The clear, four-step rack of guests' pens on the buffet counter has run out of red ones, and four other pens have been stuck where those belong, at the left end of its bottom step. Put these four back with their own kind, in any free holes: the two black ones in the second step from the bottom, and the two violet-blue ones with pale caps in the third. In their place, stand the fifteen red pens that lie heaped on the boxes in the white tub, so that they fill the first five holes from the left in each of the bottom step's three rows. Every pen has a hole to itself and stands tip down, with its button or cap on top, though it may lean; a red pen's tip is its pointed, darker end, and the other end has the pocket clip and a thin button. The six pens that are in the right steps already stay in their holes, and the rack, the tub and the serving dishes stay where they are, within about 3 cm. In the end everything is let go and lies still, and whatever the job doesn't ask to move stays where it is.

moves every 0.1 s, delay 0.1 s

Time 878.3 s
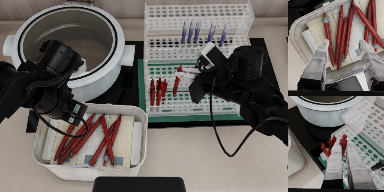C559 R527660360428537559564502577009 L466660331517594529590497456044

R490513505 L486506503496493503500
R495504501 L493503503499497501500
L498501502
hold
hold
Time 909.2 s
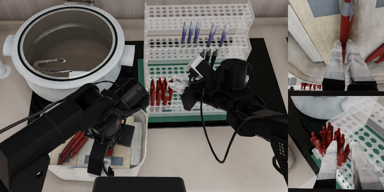C559 R525675363427537558562500578020 L489682324505598518403500525008

R508491493 L502471501504500496492
R516483487 L503472502506500494492
R515469478498503505514 L504474501507497492492
R509460472497506509514 L504473501508494490492
R503474479499504506508 L508473502506482486492
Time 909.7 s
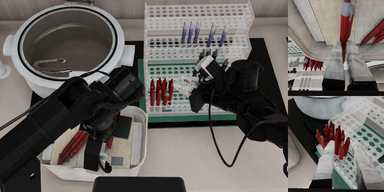C559 R529670359427536558564504577026 L489672325511597524403505522008

R500489490 L511474502504472482492
L515479504503469480492
R500503500 L516483504501469480492
R500502500 L515484503499470479492
L516485503498471479492
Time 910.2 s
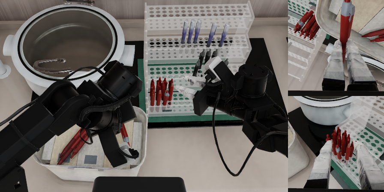C559 R530662354427532561566507575034 L495661328525589538412537469008

L515485503497471478492
L515485503497471477492
L515485503496472477492
L514485502495473477492
R497483486497503507500 L515484503494473475492
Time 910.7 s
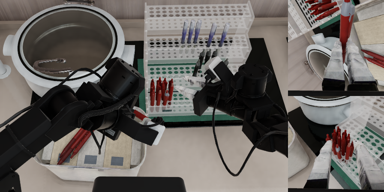C559 R530663354427532561566507575034 L501655331535581547462558428008

R494466472494506514500 L515485503493474475492
R492451462496505518500 L515485503493475475492
R492446462498505519500 L515486503492475474492
R493452462496504519500 L515486503491476473492
R492454462495502519500 L515486503491477473492
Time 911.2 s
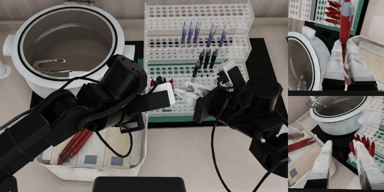C559 R527648341427521565568534565034 L507649334544571555528547417008

R494463470497500516500 L513488502492482478492
R496472478498499512500 L510490500494487483492
R498486489499500506500 L507494499497493491492
R499494495 L504498498500499497492
R500498498 L502500497
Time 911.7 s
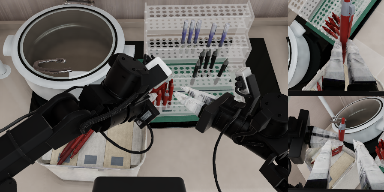C559 R525634330425509565560551562034 L511645336549563560560525424008

R500498499 L501500497
L501498498
R500498500 L501497498
R500498500 L501499498
L501499498
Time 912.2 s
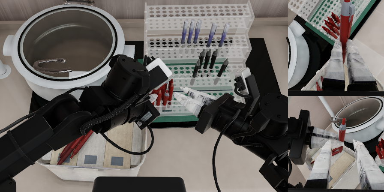C559 R525635330425509565560551562034 L512645335549563560560525424008

hold
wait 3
R492500507501500499492
R483502515502500499492
R479503519502500499495
R479506519
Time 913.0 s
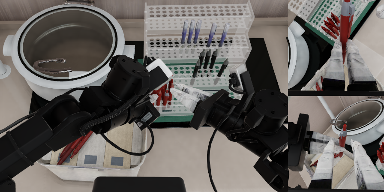C559 R521634333425508565560550563027 L512645335550563560560525424008

R486501512501501499491
R492499506502500500492
R497499502501500500477
R499498501501500500481
R500499501501500500493
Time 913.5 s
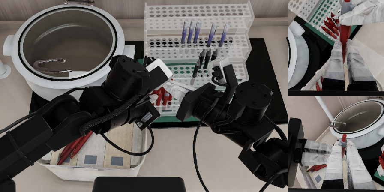C559 R517636337425509566561549563008 L512645335550563560560525424008

R500498501501500500493
R500499501501500500493
L500500500500500500515
L500500500499500500515
L500500500499500500512
hold
L500502501
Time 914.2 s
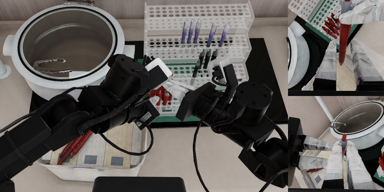C559 R517635337425508566561548563008 L511644335550563560560525424022

hold
hold
L491493492499499500524
L482486484498499501524
R506507506502499493493 L466497488492494503514
R512514512504499486493 L455510495486489503500
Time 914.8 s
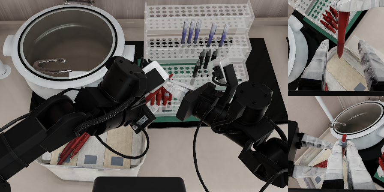C559 R517635338425508566561546564008 L508645331547567557560522423044

R523525523505498479493 L450524503482486505500
R529531529507495474493 L448530508480484506500
R533535534507494475493 L449533510480482506500
R532536534506493477493 L451534511480480505500
R518539531503494483493 L461526509484484504500
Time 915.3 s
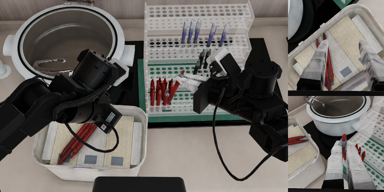C559 R528648348426529561566511575008 L486656331530586542576505435045

R505540528501496490493 L471520508489488504500
R492535519500497495493 L485510506495493502500
R489529513 L493505503498497501500
R492515506 L498501501
R496505500
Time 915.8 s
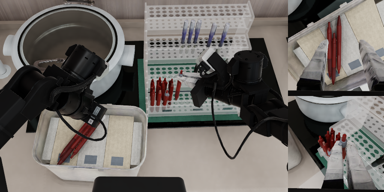C559 R529663359427538557562500578008 L477663334521592533584501446045

R500502498
R500501498
hold
hold
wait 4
R496504500 L500509501495501500474
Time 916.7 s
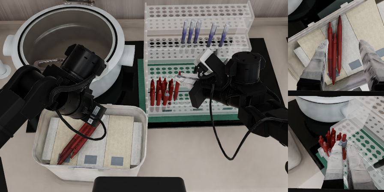C559 R528664359427538557562500578008 L477663334520592533584501446045

R491508501499501500493 L499518502490501500474
R492510500 L498530506485501500484
R496510500 L499538507482500500500
R500511501 L499538508485499502500
R501511501 L501534507489500503500
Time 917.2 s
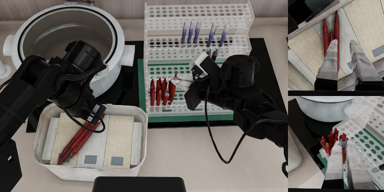C559 R526666359428538558562500578008 L477669334523596517583490445020

R501514501 L503528504494501502500
R501515501 L504523503497500502500
R499517502 L502515500
R498517503 L501507499
R499514503 L501502499500501500494
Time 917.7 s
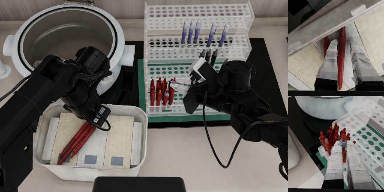C559 R526672359427537558562500578008 L478682336520598507584487447019

R500509502 L500500499500501500494
R500503502500500501514 L501499500500501500483
R501502502500500501514 L501499500500501500485
R501501501500500500511 L501500499500500500492
L501500499500500500492
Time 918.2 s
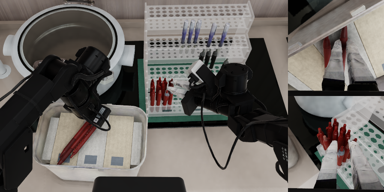C559 R525675360427538558562501578020 L478682336520598508584487447009

L500500500500500500492
hold
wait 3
R508492494 L500489500503500498492
R516483487501499499500 L501478500506500496492
R513473479510494493514 L501470501509500494492
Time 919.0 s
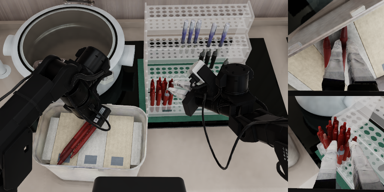C559 R527674359427538557562501578020 L478681336521597508584487447009

R505466475519489487514 L500466501510500494492
R495467473523485484507 L500468500509499493492
R490468473525483483500 L502471501508498492492
R488468474526482483500 L511470505505491483492
R489466474526482483500 L519468508502484474492
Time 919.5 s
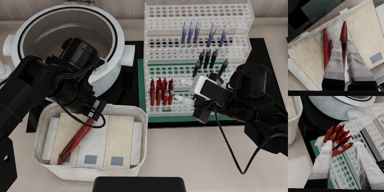C559 R528662348426539554542463583034 L479669337530593520583485446009

R488466474527482484500 L523470511498482470492
R488466474527482485500 L522473512495483468492
R489467474527482485500 L525474514492485467492
R489467474527482486500 L525476513489488468492
R489466475528482487500 L527475514487492468492
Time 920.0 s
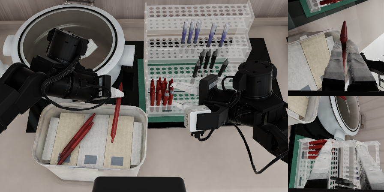C559 R522647335421539547493418557034 L494656342570566525571433478009

R489467474528482487500 L528476515485495468492
R491473479522486490500 L530477517483501469492
R493478484516489494500 L532481518482505471492
R496488492508494497500 L526491518485506480492
R499495497 L520497516489507487492
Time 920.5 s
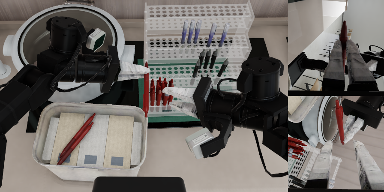C559 R518635326417538541467408519034 L509641346596527511526404506009

R499498499 L511502511494504494492
L504505508
L500505504
L499502502
L499500502
